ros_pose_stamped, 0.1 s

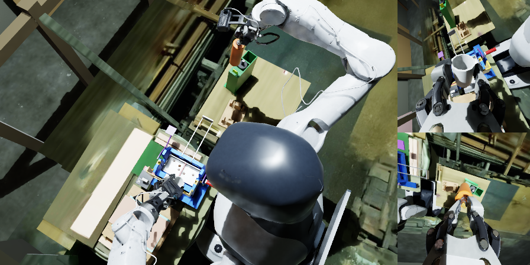R 336 -518 465, 35 -1 -94, 27 -96 11, 14. L 289 55 326, -10 -85 -52, -91 30 -30, 46. Camera 150 125 1337, 15 -27 -95, -87 -50 0
right_pose: {position: {x: 0.3363, y: -0.5180, z: 0.4653}, orientation: {x: 0.973, y: 0.145, z: 0.176, w: 0.029}}
right_gripper: {position: 0.0140}
left_pose: {position: {x: 0.2888, y: 0.0552, z: 0.3263}, orientation: {x: 0.450, y: -0.747, z: 0.385, w: 0.302}}
left_gripper: {position: 0.0455}

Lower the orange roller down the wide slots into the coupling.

right_pose: {position: {x: 0.3455, y: -0.4523, z: 0.4846}, orientation: {x: 0.959, y: 0.219, z: 0.178, w: 0.015}}
right_gripper: {position: 0.0000}
left_pose: {position: {x: 0.2647, y: 0.1123, z: 0.3161}, orientation: {x: 0.501, y: -0.699, z: 0.399, w: 0.318}}
left_gripper: {position: 0.0355}
